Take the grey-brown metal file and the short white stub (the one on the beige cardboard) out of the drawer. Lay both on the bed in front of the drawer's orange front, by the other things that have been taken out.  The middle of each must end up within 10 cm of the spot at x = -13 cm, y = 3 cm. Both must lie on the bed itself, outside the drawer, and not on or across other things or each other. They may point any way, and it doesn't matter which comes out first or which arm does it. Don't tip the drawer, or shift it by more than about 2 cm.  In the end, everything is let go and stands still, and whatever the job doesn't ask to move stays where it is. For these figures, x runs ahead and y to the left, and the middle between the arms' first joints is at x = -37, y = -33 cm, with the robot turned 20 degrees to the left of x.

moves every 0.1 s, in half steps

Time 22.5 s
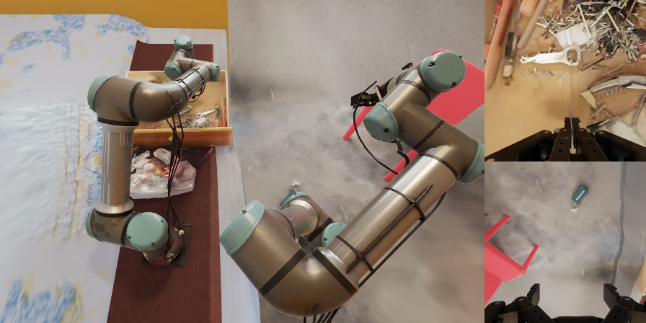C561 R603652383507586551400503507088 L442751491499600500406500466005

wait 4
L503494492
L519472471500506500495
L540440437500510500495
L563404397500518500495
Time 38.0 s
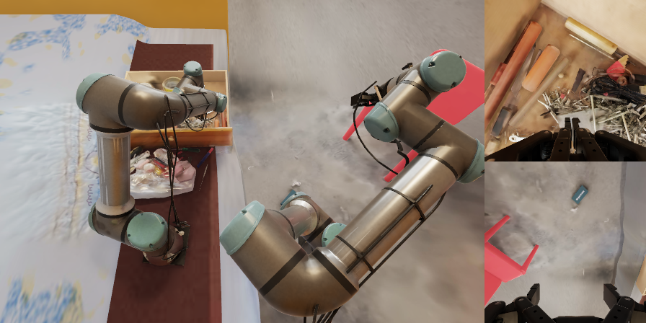C561 R603652383507586551400503507088 L454759460500600500416500445004

L500492500500500500495
L500484500500500500495
L500472500
L500460500
L500452500
L500452500
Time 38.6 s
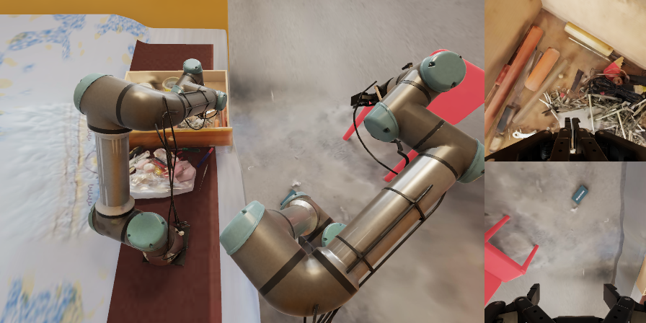C561 R603652383507586551400503507088 L454755459500600500416500446004

L500462500
L500474500
L500484500
L500490500
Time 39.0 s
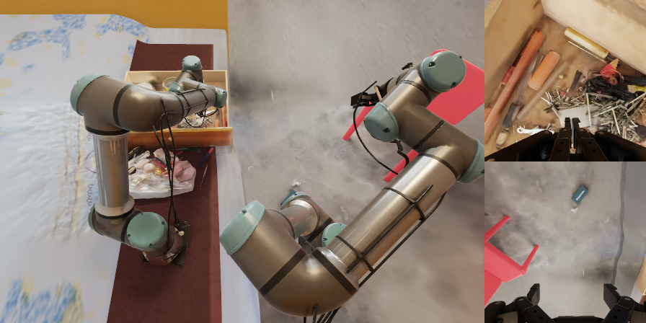C561 R603652383507586551400503507088 L454752459500600500416500446004

L501494502
hold
hold
hold
